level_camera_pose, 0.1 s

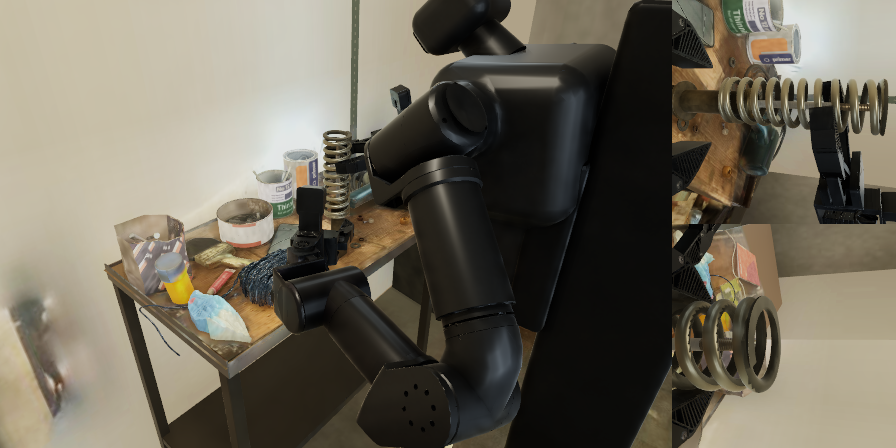R -9 395 983, -93 17 -34, -35 -2 94, 65. L -14 489 863, 17 19 97, 99 -1 -17, 60. Camera 648, 0 49 87, 100 0 0
R498599496407517466465498594065 L497622466517519597599499483060

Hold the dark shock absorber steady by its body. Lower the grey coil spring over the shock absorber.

R498605495408518466465499594024 L495620459516519597599500484062
